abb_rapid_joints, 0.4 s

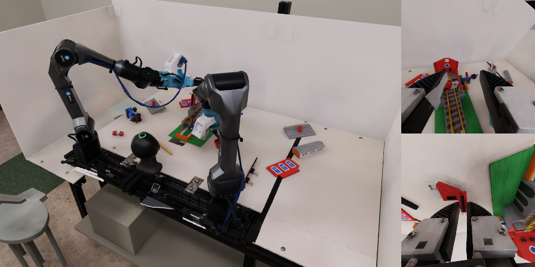R joints 41 92 -53 -28 48 -99, 288 -135 192, 36 -13 -92, 34 94 0, 16. L joints -47 84 -49 -54 -21 34, 370 11 363, 85 -44 -29, -38 -90 22, 69. Camera -543 -509 840, 71 40 -57, 49 -87 0
T_ROB_R: MoveAbsJ [41.0,92.5,-53.2,-27.7,48.2,-99.3], vmax, fine, tool0;
T_ROB_R: g_MoveTo 15.5;
T_ROB_L: MoveAbsJ [-47.0,84.0,-48.6,-53.9,-21.4,33.5], vmax, fine, tool0;
T_ROB_L: g_MoveTo 68.8;

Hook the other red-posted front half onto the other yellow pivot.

T_ROB_R: MoveAbsJ [39.5,89.7,-51.5,-24.0,44.9,-96.9], vmax, fine, tool0;
T_ROB_R: g_MoveTo 0.0;
T_ROB_L: MoveAbsJ [-42.2,83.3,-50.3,-50.8,-13.7,39.8], vmax, fine, tool0;
T_ROB_L: g_MoveTo 70.2;
